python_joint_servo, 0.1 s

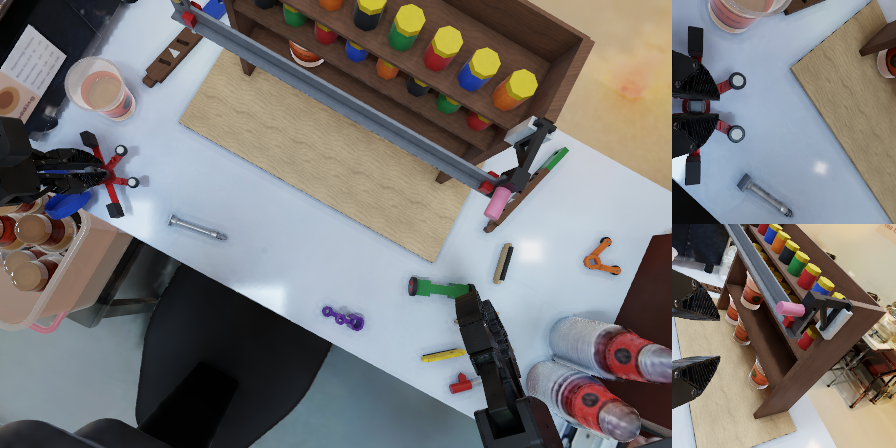R joints 17 -38 -47 -138 -155 57 -65, 353 -256 347, 71 49 -51, 1 -73 -68, 32. L joints 33 21 24 -147 -29 56 -78, 278 318 100, 42 -35 -84, -66 -75 -2, 12. Camera 303 -47 840, 12 -4 -99, 47 -88 9
right.servo_j([0.297, -0.661, -0.828, -2.414, -2.703, 0.988, -1.127])
right.gripper.move(0.032)
left.servo_j([0.580, 0.372, 0.411, -2.562, -0.506, 0.975, -1.353])
left.gripper.move(0.012)

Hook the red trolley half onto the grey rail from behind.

right.servo_j([0.276, -0.651, -0.733, -2.428, -2.630, 1.036, -1.086])
left.servo_j([0.630, 0.261, 0.413, -2.571, -0.450, 0.814, -1.278])
left.gripper.move(0.000)
